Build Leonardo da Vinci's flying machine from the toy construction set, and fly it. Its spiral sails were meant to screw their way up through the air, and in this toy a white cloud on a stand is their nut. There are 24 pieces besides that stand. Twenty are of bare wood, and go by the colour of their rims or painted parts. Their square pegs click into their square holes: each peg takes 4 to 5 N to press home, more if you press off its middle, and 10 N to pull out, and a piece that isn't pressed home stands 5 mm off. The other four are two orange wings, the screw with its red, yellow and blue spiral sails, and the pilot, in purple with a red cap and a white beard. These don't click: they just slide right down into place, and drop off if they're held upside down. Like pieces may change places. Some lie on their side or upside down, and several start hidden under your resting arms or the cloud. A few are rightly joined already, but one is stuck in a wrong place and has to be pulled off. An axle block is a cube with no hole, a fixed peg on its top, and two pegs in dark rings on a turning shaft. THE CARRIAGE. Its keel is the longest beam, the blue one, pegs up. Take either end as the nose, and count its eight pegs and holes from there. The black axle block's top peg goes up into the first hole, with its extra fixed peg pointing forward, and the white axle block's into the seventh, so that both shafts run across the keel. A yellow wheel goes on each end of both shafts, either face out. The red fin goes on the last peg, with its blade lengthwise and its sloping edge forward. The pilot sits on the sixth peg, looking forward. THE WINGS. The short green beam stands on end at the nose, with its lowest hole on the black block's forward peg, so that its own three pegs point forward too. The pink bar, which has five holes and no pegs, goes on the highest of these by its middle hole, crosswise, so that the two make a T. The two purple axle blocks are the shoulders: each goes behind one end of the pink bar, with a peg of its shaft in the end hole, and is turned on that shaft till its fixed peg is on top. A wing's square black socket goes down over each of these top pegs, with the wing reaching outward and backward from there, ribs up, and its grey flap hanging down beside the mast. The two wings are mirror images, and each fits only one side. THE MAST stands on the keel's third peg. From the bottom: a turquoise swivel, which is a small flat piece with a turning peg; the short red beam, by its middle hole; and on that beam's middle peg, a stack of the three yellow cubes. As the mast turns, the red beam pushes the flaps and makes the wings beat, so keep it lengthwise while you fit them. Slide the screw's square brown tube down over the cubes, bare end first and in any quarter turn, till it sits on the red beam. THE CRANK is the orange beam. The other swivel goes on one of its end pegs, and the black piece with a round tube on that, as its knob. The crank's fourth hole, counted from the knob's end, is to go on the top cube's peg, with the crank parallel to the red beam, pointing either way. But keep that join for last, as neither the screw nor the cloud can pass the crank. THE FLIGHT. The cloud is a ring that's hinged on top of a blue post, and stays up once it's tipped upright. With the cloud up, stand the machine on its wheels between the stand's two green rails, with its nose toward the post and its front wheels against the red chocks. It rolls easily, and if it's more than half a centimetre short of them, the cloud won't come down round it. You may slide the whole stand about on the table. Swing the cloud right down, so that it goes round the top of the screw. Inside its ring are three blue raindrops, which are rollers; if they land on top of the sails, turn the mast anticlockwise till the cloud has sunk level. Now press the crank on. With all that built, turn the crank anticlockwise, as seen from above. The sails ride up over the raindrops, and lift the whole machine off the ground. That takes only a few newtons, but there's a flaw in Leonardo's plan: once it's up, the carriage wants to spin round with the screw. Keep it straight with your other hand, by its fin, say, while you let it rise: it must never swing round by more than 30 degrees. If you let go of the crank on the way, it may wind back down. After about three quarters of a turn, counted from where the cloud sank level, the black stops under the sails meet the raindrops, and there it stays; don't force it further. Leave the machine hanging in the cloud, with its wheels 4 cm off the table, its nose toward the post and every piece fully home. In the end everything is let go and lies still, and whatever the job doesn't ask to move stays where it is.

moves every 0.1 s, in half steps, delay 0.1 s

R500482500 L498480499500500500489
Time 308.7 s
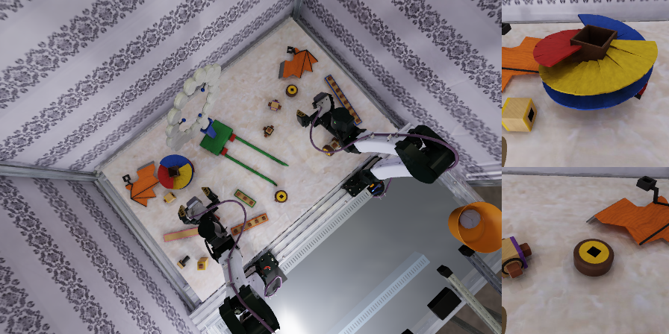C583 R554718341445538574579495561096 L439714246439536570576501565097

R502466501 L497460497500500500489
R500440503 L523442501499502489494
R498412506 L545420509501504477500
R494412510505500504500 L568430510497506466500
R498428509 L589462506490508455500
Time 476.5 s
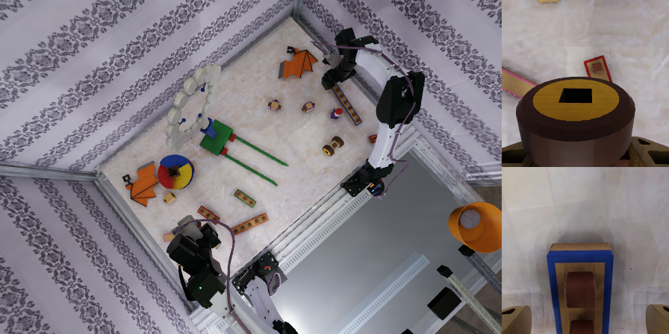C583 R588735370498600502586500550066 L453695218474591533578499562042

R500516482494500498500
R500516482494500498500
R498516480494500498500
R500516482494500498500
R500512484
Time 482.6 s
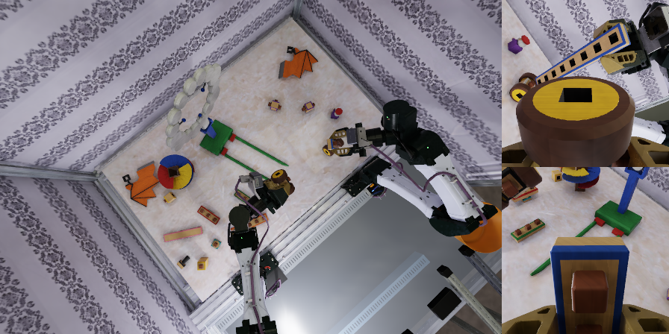C583 R559674286410542490483487598031 L525676258579506560533412465042

R447464442529442543490 L505478497512504502490
R445470444526444543490 L505480497512504502490
R444474448527444546490 L505480497512504502490
R445474451527444549490 L505482497512502502490
R442476454529446553490 L504482498512502502490
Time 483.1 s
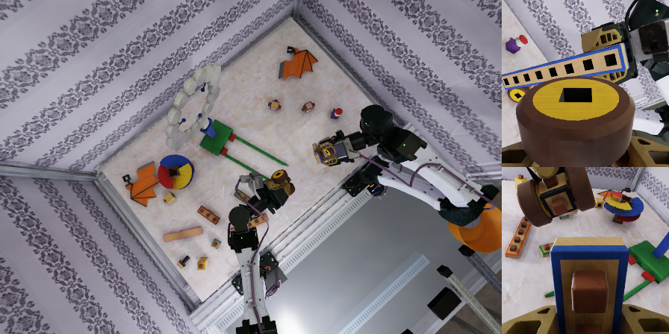C583 R547678277413531463455475586031 L525676258580505560532412465042

R444478458529448553490 L504482498512502502490
R460472467525458547490 L504482498512502502490
R468462470524464549490 L504482498512502502490
R473464473523466548490 L504482498512502502490
R476472472519468542490 L504482498510502501490
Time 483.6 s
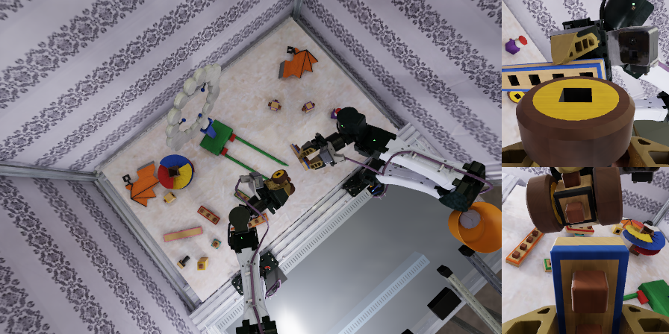C583 R538683274417523448444464574031 L525676258580505560532413464042

R481474476517472535490 L504486498507502501490
R487466476514478533490 L504490498
R489462473514480530490 L504494498
R489464473512482526490 L504494498
R492466475508484522490 L503494497
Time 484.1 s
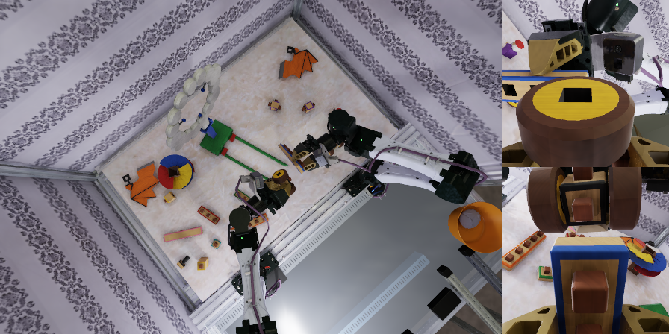C583 R533685272421518442441455567031 L526674258580503560533414461042

R492466478507486519490 L503494497
R491464477506488518490 L501494498
R494466476504490517490 L501494498
R496466483506492515490 L501494498
R498468490504494514490 L501494498
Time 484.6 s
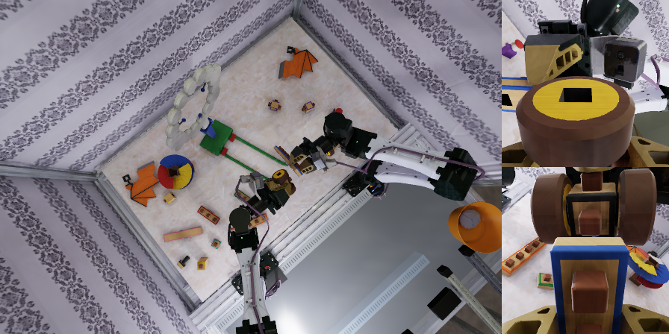C583 R531684269422516439440452564031 L526674258580503560533414461042

R499470492504496514490 L501494498
R501470493503496513490 L501494498
R502470491504496511490 L501494498
R502472491504496511490 L501496498
R502472491504494511490
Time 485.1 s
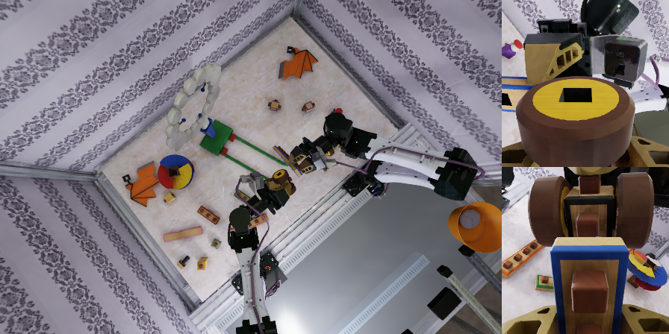C583 R531684269422516439440452564031 L526674258580503559532414460043

R502472491504494511490
R502472491504494511490
R502472491504494511490
R502472491504494511490
R502474491504494511490
R502474491504494511490
R502476491502496510490
R504478493504496508490
R504478493502496507490
R504480493502496507490
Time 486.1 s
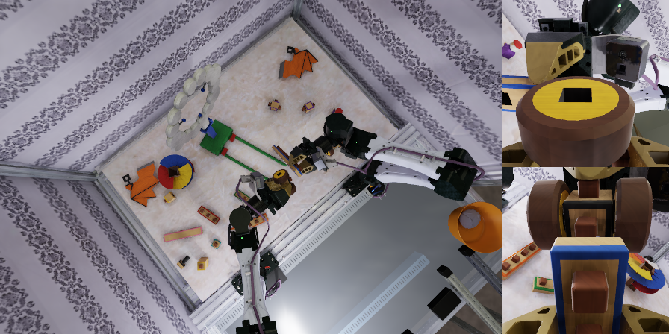C583 R531683269422515439441450563031 L526674258580503559532414460043

R504480493502496507490
R504480493502496507490
R504480493502496507490
R504480493502496507490
R504480495502496507490
R503484497502498507490
R501488498
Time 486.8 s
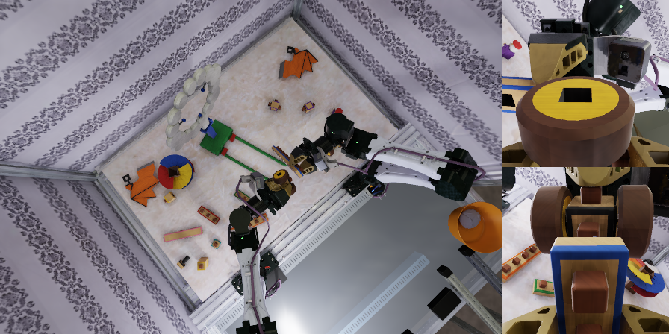C583 R531682268423514438441449562031 L526674258580503559532414460043

R500492500
R500494500
R500496500
hold
hold
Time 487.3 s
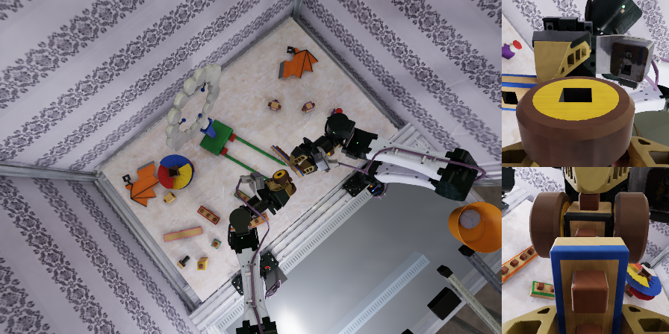C583 R531681268423513438442448562031 L526674258580503559532414460043

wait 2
R497490497
R493482496503502503490
R488486495
R483492499502504501490
R482500503
R479502506500506497490
R478504508500508497490
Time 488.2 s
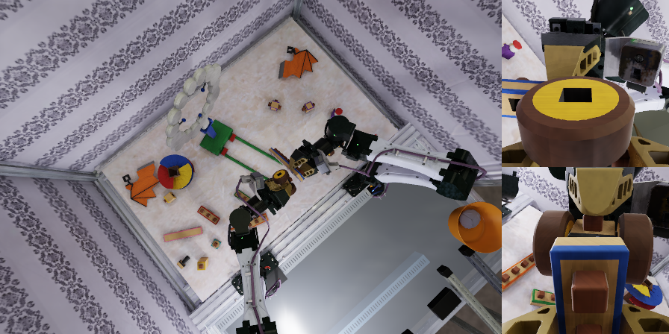C583 R531679265424511436441446560031 L526674258580503559532414460043

R475504508500508497490
R475506508500508497490
R474508509501508496490
R475506511501508496490
R475506511503508497490
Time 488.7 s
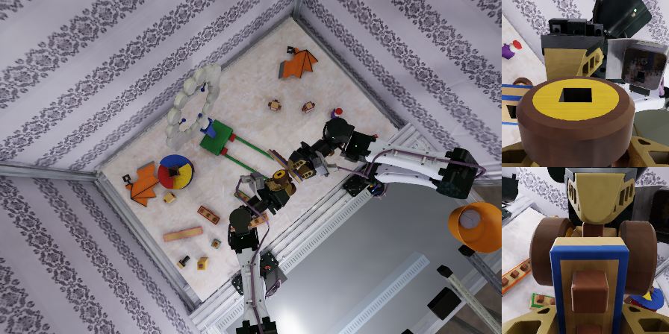C583 R529678264424511436441446560031 L526674258580503559532414460043

R477508509501508496490
R477512509501508496490
R478514510500510494490
R481518513500510494490
R483524511500510494490
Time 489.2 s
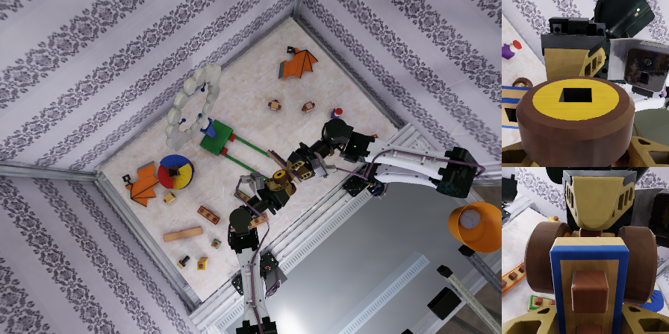C583 R528678263424511436441446560031 L526674258580503559532414460043

R485530508500508494490
R485532508498508493490
R486538507499508492490
R488542505498508490490
R488544505498508490490
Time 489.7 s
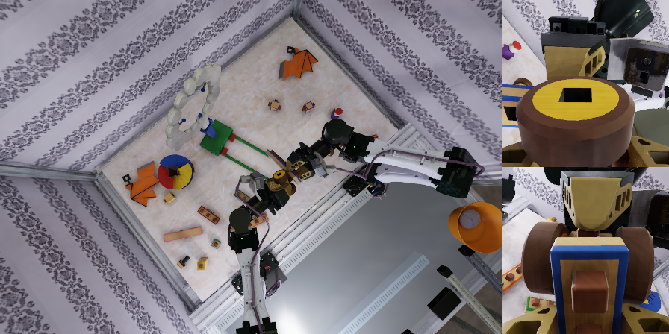C583 R528677263424510436442445560031 L526673258580503560532414460043

R489548504498508490490
R490550502497508487490
R490552502496508486490
R490550502497506485490
R490550502497506485490
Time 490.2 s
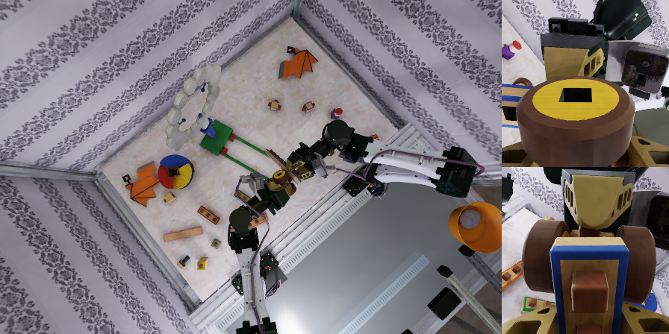C583 R528678263423509436444443560031 L526673258580503559532414460043

R490550502496506483490
R490550502496506483490
R490550502496506483490
R490550502496506483490
R490550502496506483490
R490550502496506483490
R496550507497506485490
R503550513497506485490
R506542518497506487490
R509530526499504489490
R506520524499502492490
R503510521501502493490
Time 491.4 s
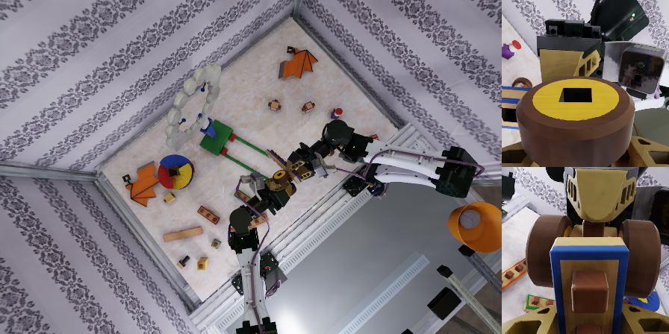C583 R528679264424510436443444560031 L526673258580503559532414460043

R500506516
R498504514
R498506514
R498508514
R497508516
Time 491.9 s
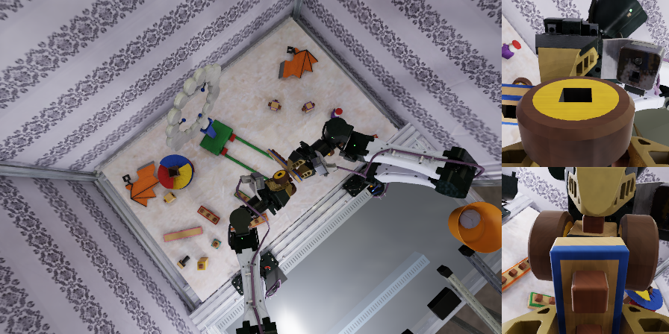C583 R529679264424511435441445560031 L526673258580503559532414460043

R497506516
R497506516
R497506516
R497506516
R497506516
R498506512
R498508506
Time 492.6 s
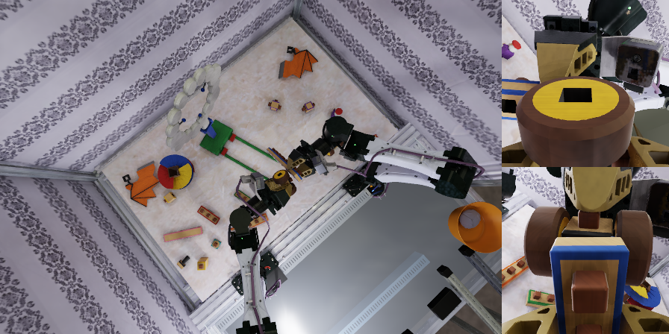C583 R529679266424511436442445560031 L526673258580503559532414460043

R497508503
R497506503
R497506503
R497506503
R497504503
R497504503
R497504503
R497504503
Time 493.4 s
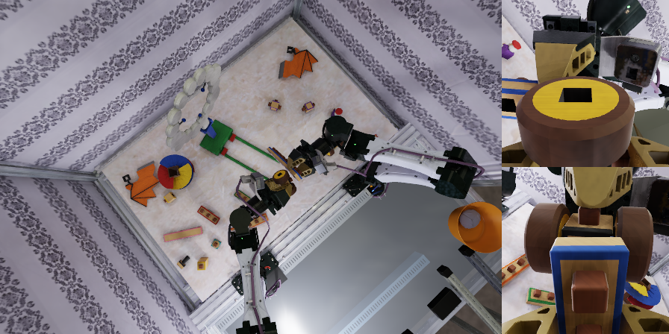C583 R529680266424512436442445560031 L526673258581503559532414460043

R497504503
R497504503
R497504503
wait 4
R496498499
R491494498
R490494497
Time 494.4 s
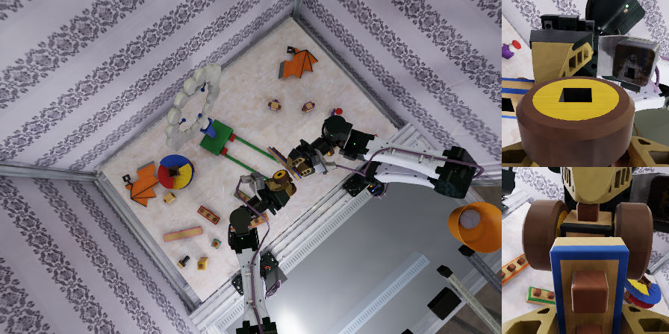C583 R528680266424512437442446560031 L526673258581503559532414460043

R490496494
R491500495
R491502492
R489500488
R489498485
